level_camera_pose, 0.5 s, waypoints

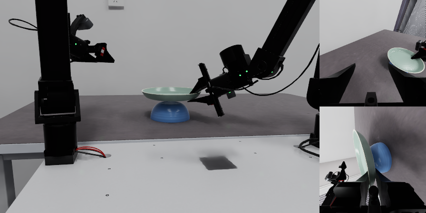R 98 121 781, -77 44 46, 34 90 -28, 12. L -195 4 860, 60 37 70, 76 0 -65, 92. Camera 196, 0 19 98, 100 -1 0
R524530445423544546534590472012 L451501465560537570576500435092

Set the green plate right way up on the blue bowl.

R524533445422544545533590470001 L451501465560538570576500435093
